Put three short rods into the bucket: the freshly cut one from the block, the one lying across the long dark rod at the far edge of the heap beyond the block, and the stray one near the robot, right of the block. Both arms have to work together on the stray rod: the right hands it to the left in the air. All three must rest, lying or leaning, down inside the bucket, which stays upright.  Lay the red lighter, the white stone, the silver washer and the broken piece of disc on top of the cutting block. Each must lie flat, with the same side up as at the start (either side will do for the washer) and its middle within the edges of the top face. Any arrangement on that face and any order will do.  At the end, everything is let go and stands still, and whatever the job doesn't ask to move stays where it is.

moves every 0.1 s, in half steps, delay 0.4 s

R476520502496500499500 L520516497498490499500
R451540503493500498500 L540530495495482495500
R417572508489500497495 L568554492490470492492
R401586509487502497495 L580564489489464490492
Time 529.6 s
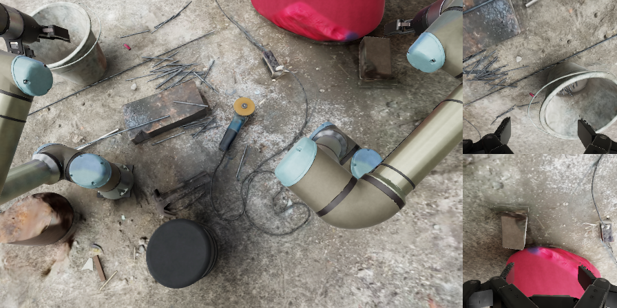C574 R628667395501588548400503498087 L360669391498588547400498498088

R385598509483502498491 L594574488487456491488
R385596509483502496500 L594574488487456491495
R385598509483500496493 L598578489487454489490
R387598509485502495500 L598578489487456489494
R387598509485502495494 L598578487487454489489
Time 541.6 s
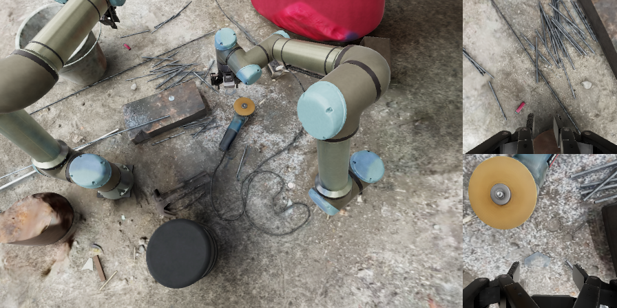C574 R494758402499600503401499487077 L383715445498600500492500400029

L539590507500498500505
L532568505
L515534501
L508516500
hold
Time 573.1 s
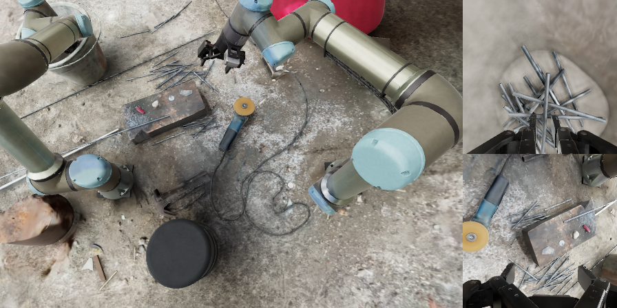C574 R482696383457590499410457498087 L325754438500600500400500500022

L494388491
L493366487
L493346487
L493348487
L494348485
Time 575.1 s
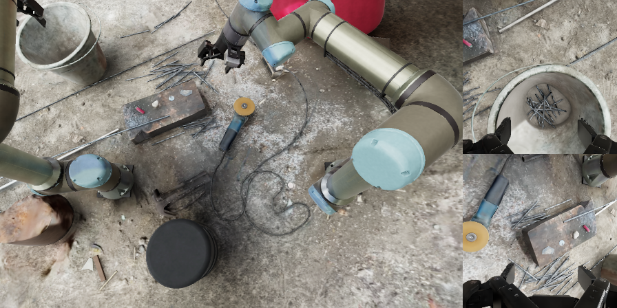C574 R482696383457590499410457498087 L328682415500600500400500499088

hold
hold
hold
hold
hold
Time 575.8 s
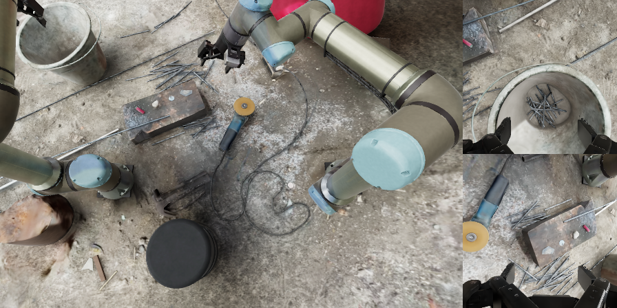C574 R482696383457590499410457498087 L328682415500600500400500499088

done
